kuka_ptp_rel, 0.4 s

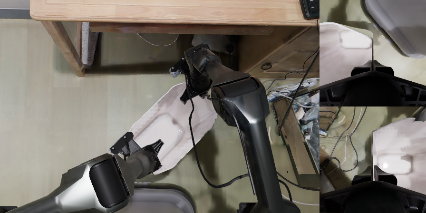R joints 17 170 -107 -9 54 -22, 354 -233 -246, -29 -23 -93, -70 71 4, 4. L joints -66 155 -76 -3 20 -109, 137 -29 -228, -2 4 -100, -70 71 5, 3. Camera 151 0 850, 15 -8 -99, 0 -100 8

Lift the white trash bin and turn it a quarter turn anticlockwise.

R: PTP_REL {A1 1.29, A2 0.71, A3 -1.92, A4 -0.77, A5 0.77, A6 -1.89}
R: GRIP(0.6)
L: PTP_REL {A1 -1.26, A2 0.38, A3 -1.60, A4 -0.82, A5 1.44, A6 -3.92}
L: GRIP(0.3)
